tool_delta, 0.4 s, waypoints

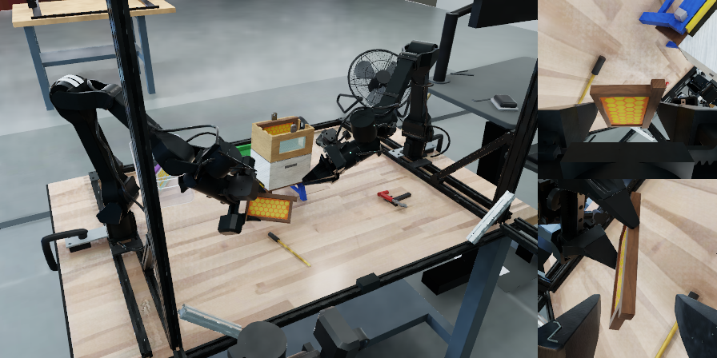R 92 576 929, -87 40 -30, 6 68 73, 37. L -26 619 887, 71 63 32, 17 -60 79, 68. Camera 731, 0 52 85, 100 0 0

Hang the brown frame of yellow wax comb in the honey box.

R500503529505502524499 L500500500500500500488
